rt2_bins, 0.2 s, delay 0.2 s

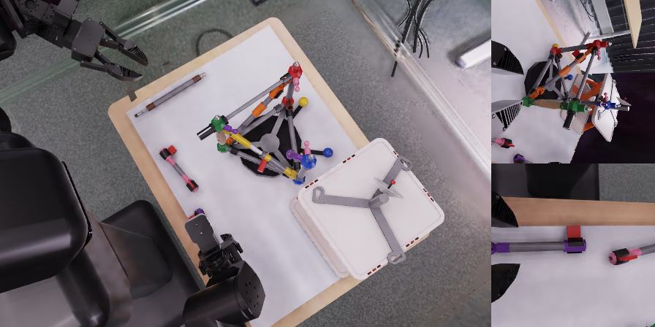R 235 -108 65, 1 36 -93, 100 -1 1, 41. L 296 301 270, 57 -69 -45, -77 -64 0, 30. Camera 270 -193 1102, 13 21 -97, 85 -53 0

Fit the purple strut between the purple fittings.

0 130 135 112 128 128 128 141 128 128 128 128 128 128 174
